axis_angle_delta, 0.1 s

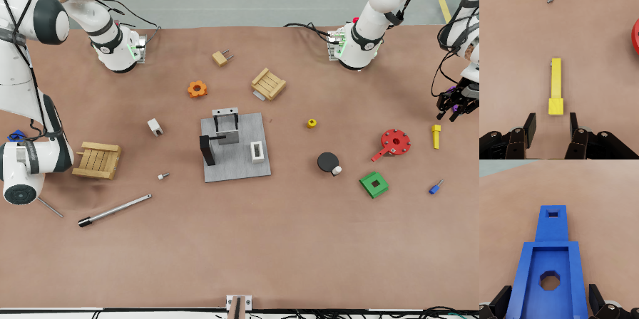R 488 -790 12, -54 -55 -64, -72 70 0, 89. L 342 800 63, 41 -8 -91, -20 -98 0, 44. Camera 827 30 932, -34 -2 -94, 0 100 -2

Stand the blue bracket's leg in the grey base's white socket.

right position: 0.4 0.0 0.2; rotation: -0.95 0.18 0.24 0.3; gripper: 8.9
left position: 0.0 0.0 0.0; gripper: 4.4
